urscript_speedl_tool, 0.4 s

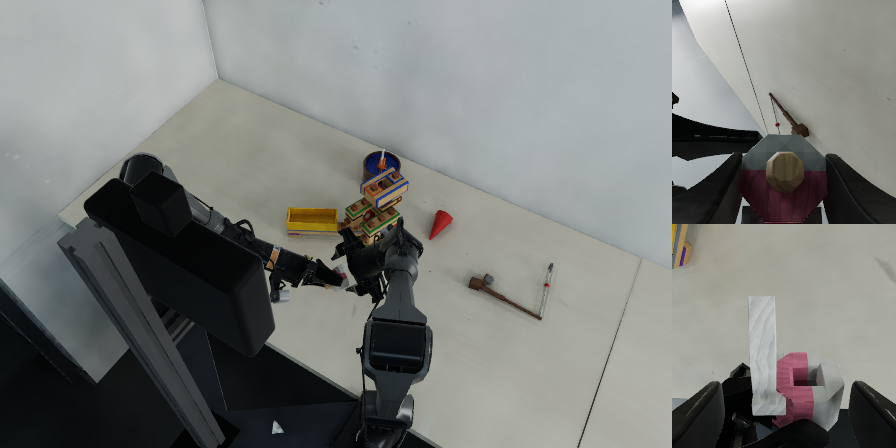R 14 1009 646, -47 84 29, 42 50 -76, 66. L -13 1035 637, 91 37 -18, -27 86 44, 40. Camera 1176, -1 79 61, 100 1 0

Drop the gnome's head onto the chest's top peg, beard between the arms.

speedl(in_tool([0.040, 0.012, -0.130, 0.12, 0.29, -0.36]), a=5) # right
rq_move(82) # right
speedl(in_tool([-0.020, -0.026, -0.022, -0.05, -0.02, -0.32]), a=5) # left
rq_move(255) # left
